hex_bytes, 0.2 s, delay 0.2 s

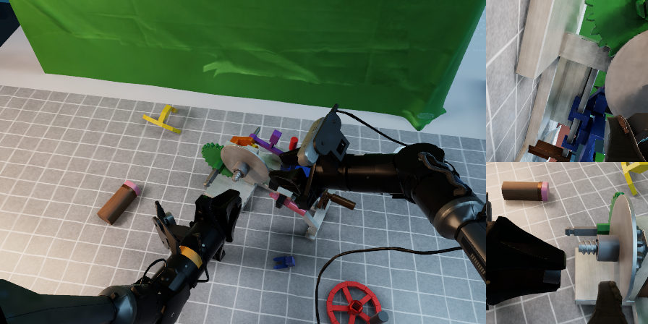R 69 500 342, -76 50 41, 47 0 88, 35. L -21 567 308, 49 20 85, -13 -95 29, 25. Camera 661, 0 82 58, 100 0 0

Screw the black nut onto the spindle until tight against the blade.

800800800800800800A9C80580A85D7CD7F47D9CF7
